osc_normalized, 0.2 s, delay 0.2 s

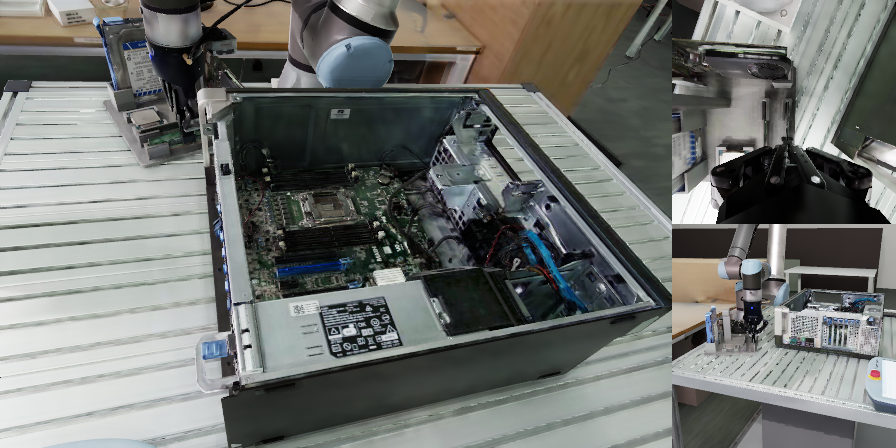R 149 -255 35, 0 0 -100, 93 37 0, 2. Camera 768 -226 489, -62 28 -73, 25 96 15

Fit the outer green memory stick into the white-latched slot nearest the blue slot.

[0.000, 0.000, 0.043, 0.000, 0.000, 0.000, 1.00]
